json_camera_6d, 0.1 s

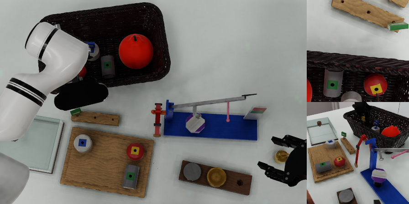R 231 101 861, -65 -19 73, 53 -81 25, 51. L -180 -97 1007, -8 -4 100, -97 24 -7, 23. Camera 1025, 0 -29 -96
{"right": {"position": [0.231, 0.101, 0.861], "rotation": [-0.547, -0.548, -0.632, 0.525, -0.813, 0.251], "gripper": 0.051}, "left": {"position": [-0.180, -0.097, 1.007], "rotation": [0.237, 0.970, 0.058, -0.968, 0.241, -0.073], "gripper": 0.023}}

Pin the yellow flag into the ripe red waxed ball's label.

{"right": {"position": [0.231, 0.102, 0.861], "rotation": [-0.548, -0.548, -0.632, 0.524, -0.814, 0.250], "gripper": 0.052}, "left": {"position": [-0.180, -0.096, 1.011], "rotation": [0.235, 0.970, 0.057, -0.968, 0.239, -0.074], "gripper": 0.000}}
